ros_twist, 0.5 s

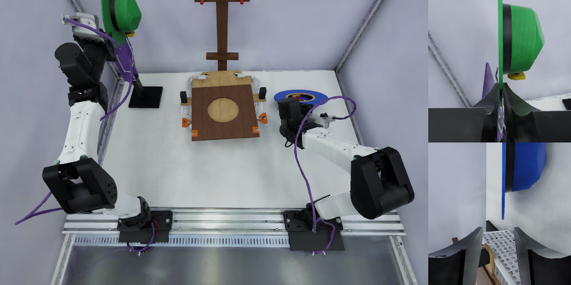R 405 -258 144, 76 -48 -44, -53 -6 -85, 40. L 491 367 425, 97 -8 21, -5 -98 -17, 4. Camera -117 18 842, 47 4 -88, 0 -100 -4

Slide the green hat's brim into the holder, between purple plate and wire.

right_twist: {linear: {x: 0.000, y: 0.000, z: 0.001}, angular: {x: 0.00, y: 0.00, z: 0.01}}
right_gripper: {position: 0.040}
left_twist: {linear: {x: -0.002, y: 0.000, z: 0.000}, angular: {x: 0.01, y: 0.01, z: 0.01}}
left_gripper: {position: 0.000}
